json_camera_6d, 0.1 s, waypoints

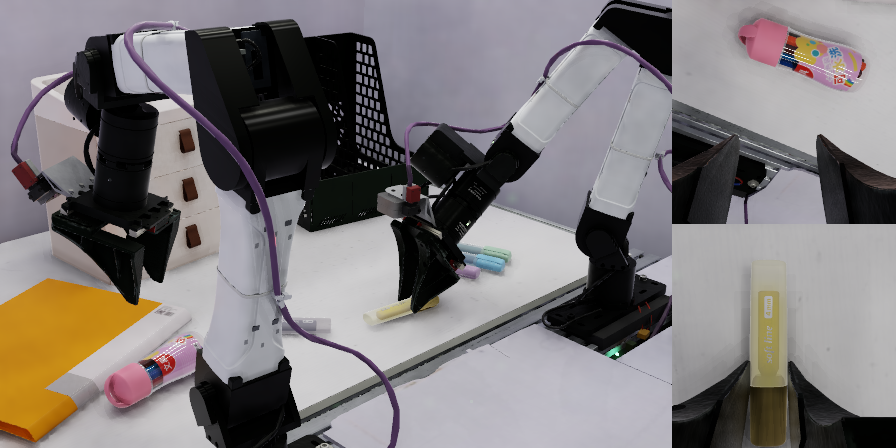R 101 103 1248, -64 74 -18, -58 -32 75, 24. L -218 63 995, -21 88 43, 32 -36 88, 52. Camera 580, 0 -93 -37
{"right": {"position": [0.101, 0.103, 1.248], "rotation": [-0.499, -0.584, -0.641, -0.580, -0.324, 0.747], "gripper": 0.024}, "left": {"position": [-0.218, 0.063, 0.995], "rotation": [-0.925, -0.323, 0.201, 0.315, -0.356, 0.880], "gripper": 0.052}}

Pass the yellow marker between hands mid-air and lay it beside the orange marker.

{"right": {"position": [0.105, 0.105, 1.248], "rotation": [-0.513, -0.577, -0.636, -0.578, -0.316, 0.752], "gripper": 0.000}, "left": {"position": [-0.217, 0.063, 0.994], "rotation": [-0.927, -0.317, 0.199, 0.313, -0.361, 0.878], "gripper": 0.052}}
